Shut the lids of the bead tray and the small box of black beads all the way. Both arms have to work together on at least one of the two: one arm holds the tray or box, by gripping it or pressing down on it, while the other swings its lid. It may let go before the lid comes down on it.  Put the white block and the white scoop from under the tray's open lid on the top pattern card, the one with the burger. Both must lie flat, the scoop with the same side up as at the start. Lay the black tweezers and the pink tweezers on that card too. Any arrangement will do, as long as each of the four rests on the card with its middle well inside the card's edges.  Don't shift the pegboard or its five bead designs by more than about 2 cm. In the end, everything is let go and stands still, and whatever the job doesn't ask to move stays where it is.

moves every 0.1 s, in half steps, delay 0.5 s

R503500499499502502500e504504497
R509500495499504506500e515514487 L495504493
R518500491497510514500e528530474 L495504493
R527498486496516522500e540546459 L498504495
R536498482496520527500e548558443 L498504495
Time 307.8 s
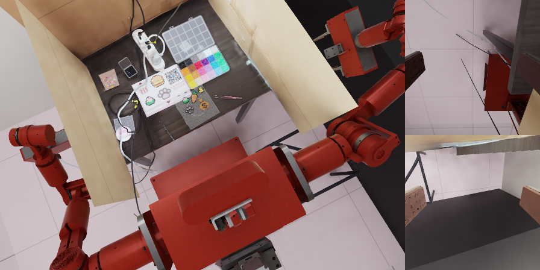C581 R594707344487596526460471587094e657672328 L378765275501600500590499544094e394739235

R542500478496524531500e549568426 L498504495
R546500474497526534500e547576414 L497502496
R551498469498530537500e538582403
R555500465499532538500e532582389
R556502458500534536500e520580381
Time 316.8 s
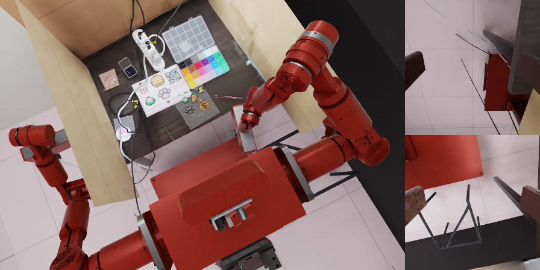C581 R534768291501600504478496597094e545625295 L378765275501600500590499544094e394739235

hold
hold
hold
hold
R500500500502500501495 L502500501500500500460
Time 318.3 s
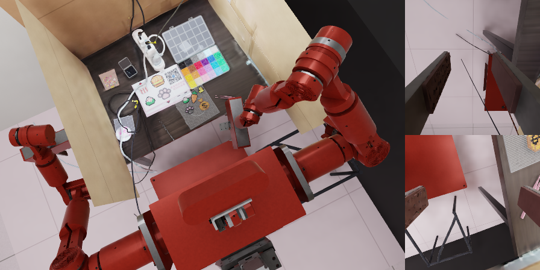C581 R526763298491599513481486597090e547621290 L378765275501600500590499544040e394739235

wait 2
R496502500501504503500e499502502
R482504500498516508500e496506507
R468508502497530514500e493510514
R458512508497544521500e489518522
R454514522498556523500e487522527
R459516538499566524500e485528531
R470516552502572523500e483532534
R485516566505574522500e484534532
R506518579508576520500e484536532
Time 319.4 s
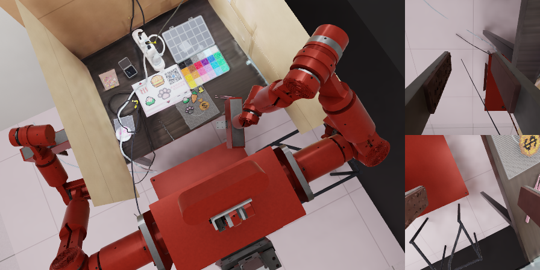C581 R521764298484598513499486599090e546622292 L378765275501600500590499544040e394739235

R529516583511576514500e484538532
R550514580514572511500e486536529
R565510576517566506500e486536524
R569506563517556502500e489532522
R565504549515544501500e491528518
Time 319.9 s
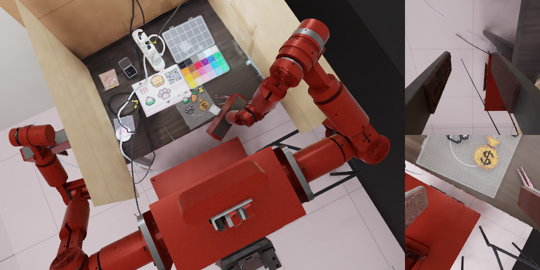C581 R513768312475592529562492578090e542630300 L378765275501600500590499544040e394739235

R554502535513532500500e494522513
R533500518507518499500e496512507
R513500504502506501500e499504502
hold
hold
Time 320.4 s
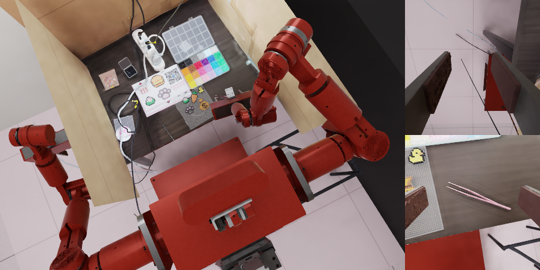C581 R527770332493585553596491526090e539639307 L378765275501600500590499544040e394739235

hold
hold
R497500501e500500500
R488500503499496502500e501498498
R479500503499492506500e500496496
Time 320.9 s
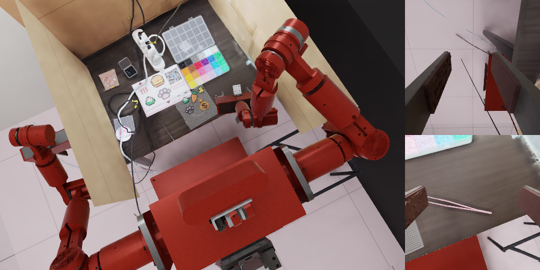C581 R533771335500582557599491514090e538642309 L378765275501600500590499544040e394739235

R472500502498490508500e501494494
R468500502496486507500e504492493
R468500502496484509500e504490493
R469500500494482508500e504488491
R473500496493480505500e504488491
R485500495495480502500e504488491
R495502496494480499500e503488490
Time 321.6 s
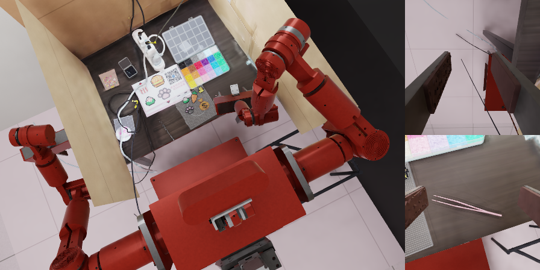C581 R529771335493583555598495520090e538641308 L378765275501600500590499544040e394739235

R503502495493482496500e504488491
R512502495495482493500e504488491
R521502499495484491500e504488491
R526500502495486491500e504490491
R530498503495488491500e504490491
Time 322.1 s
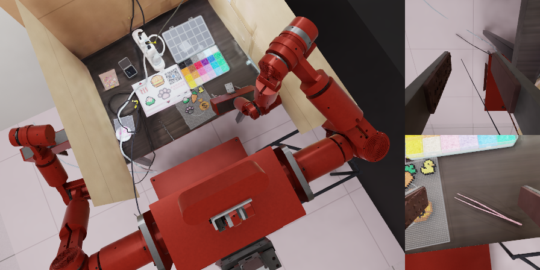C581 R522771335479586548593502537090e539638306 L378765275501600500590499544040e394739235

R527500504498490490500e504492493
R520500505499494493500e502496496
R513500502e501498498
R504498500e501498498
hold
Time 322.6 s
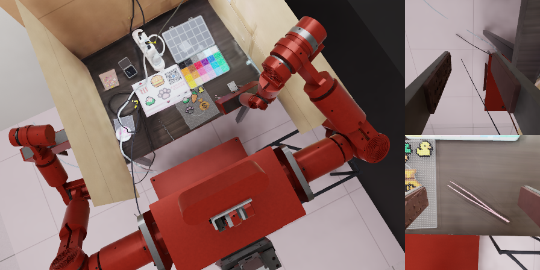C581 R527772334479589540587498550090e540635304 L378765275501600500590499544040e394739235

hold
hold
hold
R499500502500496500500e499502502
R494500508503490499500e499504502
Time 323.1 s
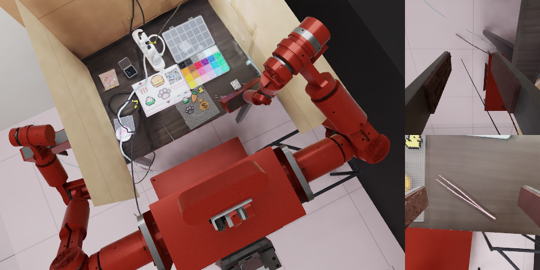C581 R530771335481590538584495553090e541634303 L378766275501600500590499544040e394739235

R485498517506484501500e498506504
R479498521507476504500e497508505
R477498520505470504500e496510507
R477498515503466504500e496510507
R480500510504460502500e496512509
R483502503502458501500e496514509
R491504496498458499500e496514509
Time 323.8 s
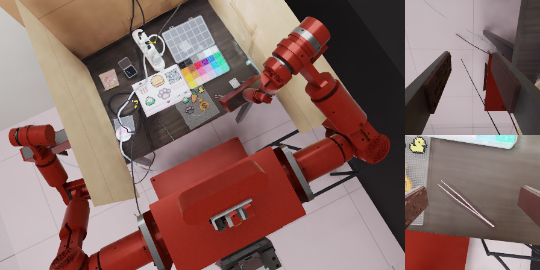C581 R528771337477589539580494560090e540634303 L378766275501600500590499544040e394739235

R502506487497458496500e496514509
R511508483494462495500e497514510
R519510480492466494500e498512508
R524508478493468492500e496512507
R525506481492474494500e497508505
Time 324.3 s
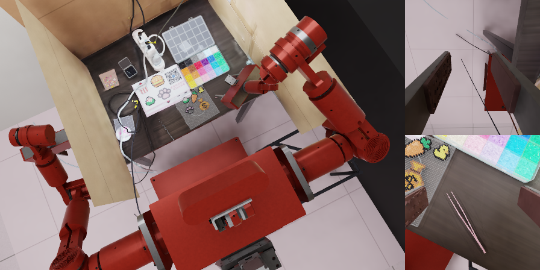C581 R522771340462587531554494584090e540637305 L378766275501600500590499544040e394739235

R523504485494480495500e497508505
R516504490495490496500e499504502
R506502496e500502500
hold
hold
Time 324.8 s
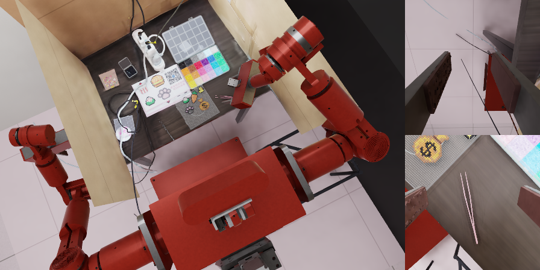C581 R526773336459590512524497597090e539640307 L378766275501600500590499544040e394739235

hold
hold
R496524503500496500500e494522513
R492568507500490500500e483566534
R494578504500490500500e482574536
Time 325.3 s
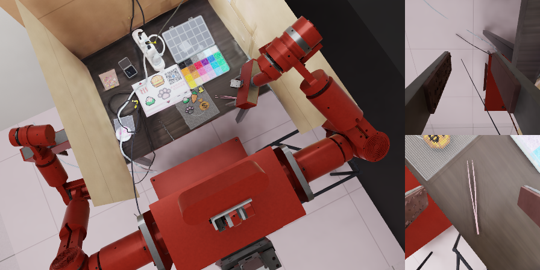C581 R528773334460592507518500598090e538642308 L378766275501600500590499544040e394739235

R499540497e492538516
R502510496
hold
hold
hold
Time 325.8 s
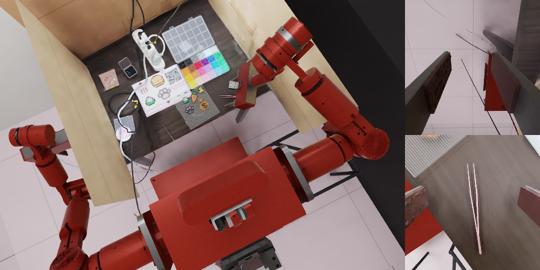C581 R527782335460592505513500599090e537648312 L378766275501600500590499544040e394739235

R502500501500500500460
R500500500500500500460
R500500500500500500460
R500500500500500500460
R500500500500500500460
